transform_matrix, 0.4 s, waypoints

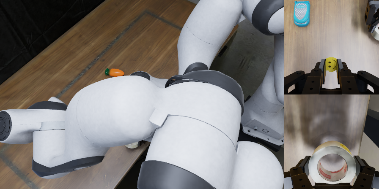R 355 145 48, -5 21 -98, -100 -4 4, 63. L 508 267 171, 1 -46 -89, -100 0 -1, 16. Camera 110 414 986, 31 -42 -86, -81 -59 0
right matrix: 0.027 -0.999 -0.046 0.355 -0.977 -0.036 0.211 0.145 -0.212 0.039 -0.976 0.048; gripper: 0.063
left matrix: -0.003 -1.000 0.006 0.508 -0.889 0.000 -0.459 0.267 0.459 -0.006 -0.889 0.171; gripper: 0.016

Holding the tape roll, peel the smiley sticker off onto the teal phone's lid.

right matrix: 0.006 -1.000 -0.003 0.359 -1.000 -0.006 0.009 0.135 -0.009 0.002 -1.000 0.038; gripper: 0.023
left matrix: 0.004 -1.000 0.001 0.509 -0.891 -0.004 -0.454 0.267 0.454 0.001 -0.891 0.171; gripper: 0.000
